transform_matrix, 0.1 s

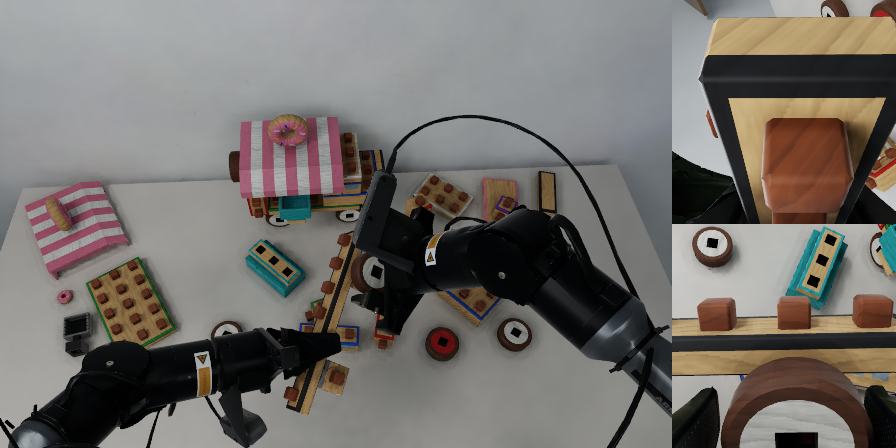R 289 -40 251, 33 47 -82, 92 -37 16, 61. L 214 21 224, 26 -90 -36, 34 43 -84, 31. Camera 14 15 800, 54 -3 -84, -5 -100 0
right matrix: 0.228 0.917 0.328 0.289 0.804 -0.368 0.467 -0.040 0.549 0.157 -0.821 0.251; gripper: 0.061
left matrix: -0.905 0.339 0.259 0.214 -0.095 0.431 -0.897 0.021 -0.416 -0.836 -0.358 0.224; gripper: 0.031

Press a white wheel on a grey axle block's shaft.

right matrix: 0.230 0.917 0.325 0.285 0.807 -0.366 0.463 -0.043 0.544 0.156 -0.825 0.258
left matrix: -0.909 0.329 0.257 0.213 -0.096 0.435 -0.895 0.021 -0.406 -0.838 -0.363 0.221; gripper: 0.000
